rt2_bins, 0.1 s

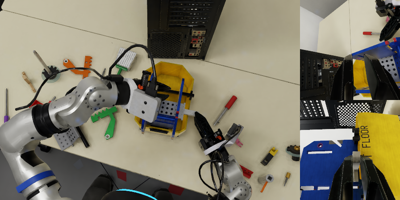R 347 -81 109, 73 68 0, -2 1 -100, 9. L 325 12 280, 45 -73 -51, -75 0 -66, 15. Camera 81 -28 942, 31 10 -95, 30 -96 0

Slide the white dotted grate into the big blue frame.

0 128 129 128 128 128 128 255 128 128 128 128 128 128 209
